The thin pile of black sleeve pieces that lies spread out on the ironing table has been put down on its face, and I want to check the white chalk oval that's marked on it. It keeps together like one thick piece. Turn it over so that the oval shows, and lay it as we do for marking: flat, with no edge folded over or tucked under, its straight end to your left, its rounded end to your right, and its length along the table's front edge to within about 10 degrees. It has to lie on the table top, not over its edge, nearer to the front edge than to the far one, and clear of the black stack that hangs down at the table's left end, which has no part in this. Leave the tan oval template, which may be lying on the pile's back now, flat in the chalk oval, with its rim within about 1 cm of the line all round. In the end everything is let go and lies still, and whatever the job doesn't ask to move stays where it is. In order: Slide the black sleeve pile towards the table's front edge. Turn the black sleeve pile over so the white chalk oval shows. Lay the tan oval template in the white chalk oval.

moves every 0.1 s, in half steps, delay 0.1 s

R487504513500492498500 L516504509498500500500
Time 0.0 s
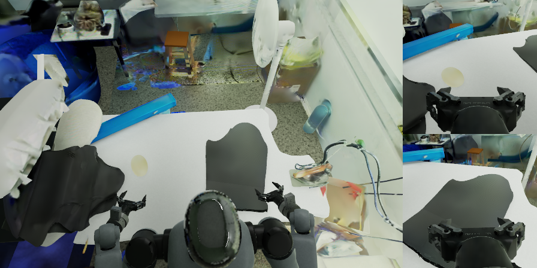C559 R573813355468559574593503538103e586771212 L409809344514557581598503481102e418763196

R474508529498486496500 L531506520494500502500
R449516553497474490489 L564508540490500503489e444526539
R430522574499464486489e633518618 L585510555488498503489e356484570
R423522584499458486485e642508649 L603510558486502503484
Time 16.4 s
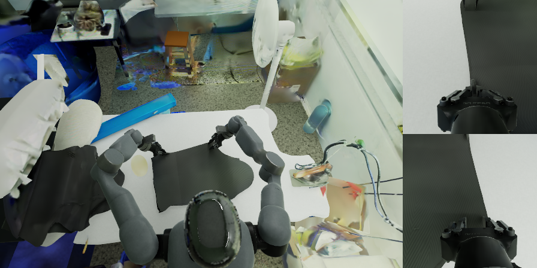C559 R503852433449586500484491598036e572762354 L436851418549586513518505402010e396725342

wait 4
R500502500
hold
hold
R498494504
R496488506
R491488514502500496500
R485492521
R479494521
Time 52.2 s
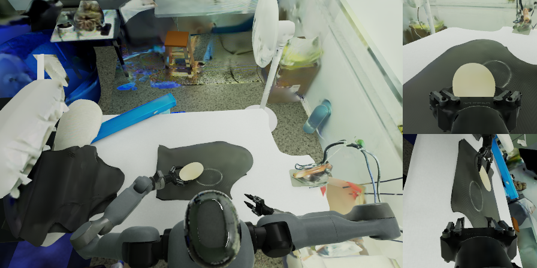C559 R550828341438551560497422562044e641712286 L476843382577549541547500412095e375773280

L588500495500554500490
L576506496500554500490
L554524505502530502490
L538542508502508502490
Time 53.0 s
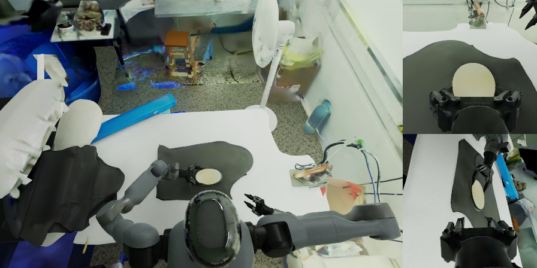C559 R550828341438551560497422562044e641711286 L498852379586550507508499400094e390782302

L504496502
L502496502
L502496502
L502496502
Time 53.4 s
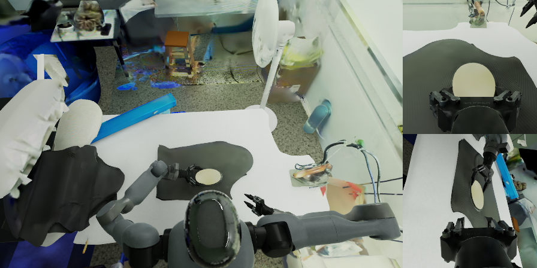C559 R550828341438551560497422562044e641711286 L498852379586550507508500400094e391782302

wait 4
L502506500
L504510500500496500490
L502514500
L500514496
L500506500
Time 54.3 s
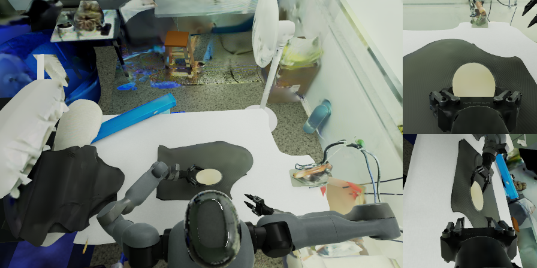C559 R550828341438551560497422562044e641711286 L499853379586549508510500400094e391783301

L498504500
L496504500500500500514
L496504500500500500508
L496506500498500500506
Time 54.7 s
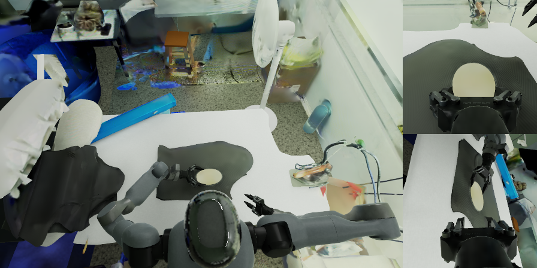C559 R550828341438551560497422562044e641711286 L499853380587549508510500400097e391783301

L498504500
hold
hold
hold
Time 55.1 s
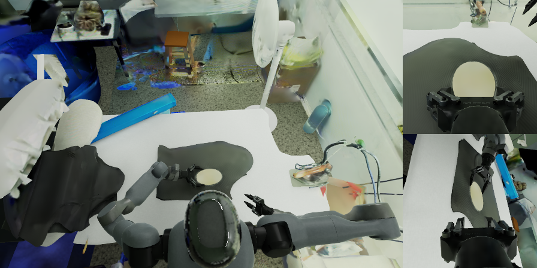C559 R550828341438551560497422562044e641711286 L499854380587549508510500400101e391783301

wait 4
L496486500
L492474500
L476448499
L464428500
L448418499
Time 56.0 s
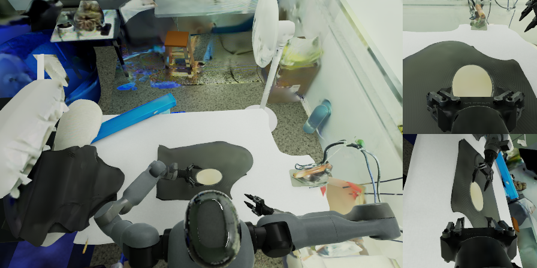C559 R550828341438551560497422562044e641711286 L495848379587549508510498400101e387780300

L440416496
L432420496
L432420496
L448440497
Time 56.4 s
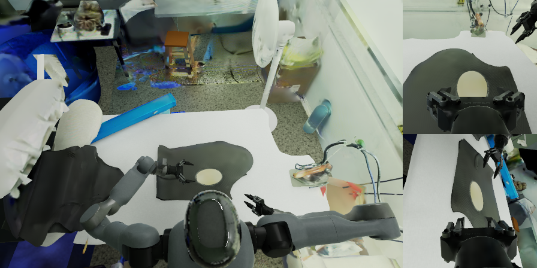C559 R550828341438551560497422562044e641711286 L482832378587549508510499400101e378772296

L466458498
L486478497
L494492500
hold
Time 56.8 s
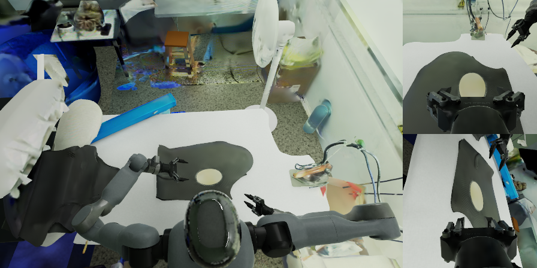C559 R550828341438551560497422562044e641711286 L476825378587549508509499400101e374767293

hold
hold
hold
hold
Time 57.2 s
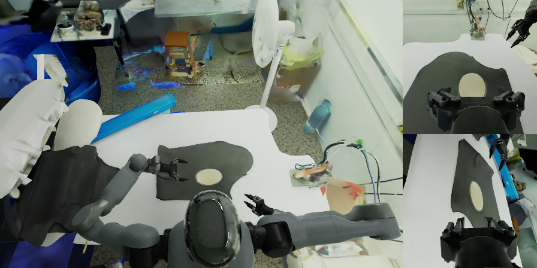C559 R550828341438551560497422562044e641711286 L476824377587549508509499400101e374767293

hold
hold
hold
hold
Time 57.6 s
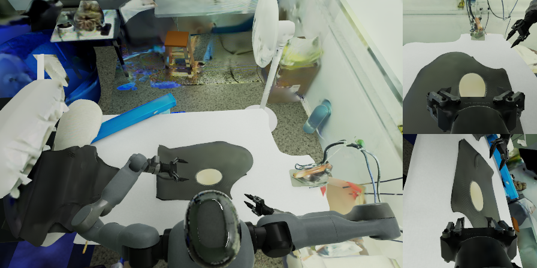C559 R550828341438551560497422562044e641711286 L476824378587549508509499400101e374766293

hold
hold
hold
hold
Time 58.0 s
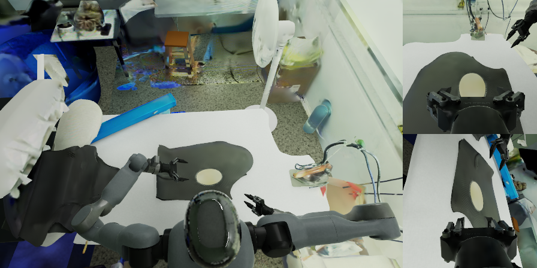C559 R550828341438551560497422562044e641711286 L476824378587549508509500400101e374766293

done
